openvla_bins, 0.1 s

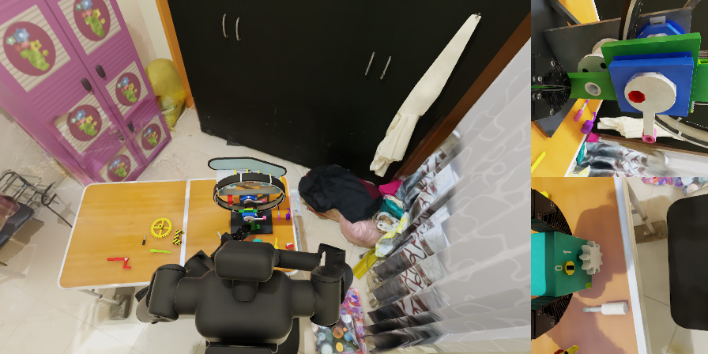R -55 412 1483, 0 29 96, -100 -7 2, 68. L -88 259 1500, 59 -51 63, 79 53 -31, 0. Camera 1521, 2 -52 -85

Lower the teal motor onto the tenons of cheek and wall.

128 126 123 128 128 128 66 128 128 128 128 128 128 0
